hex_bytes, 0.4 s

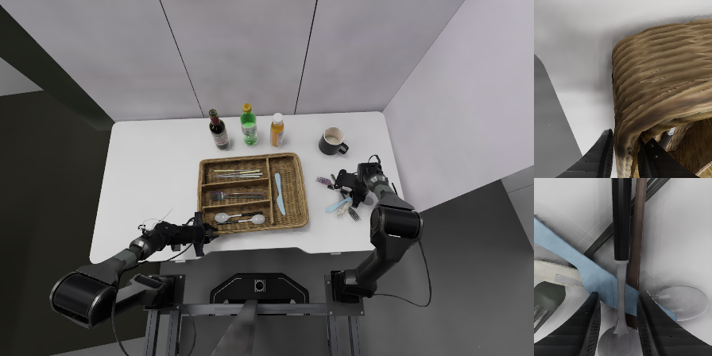R 349 982 291, 11 99 -7, 41 2 91, 25. L -182 944 142, 52 84 16, -9 -13 99, 17. Camera 1012, 1 94 35, 100 -1 0

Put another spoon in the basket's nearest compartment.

800800800800800800FFF800800800800800800EC9
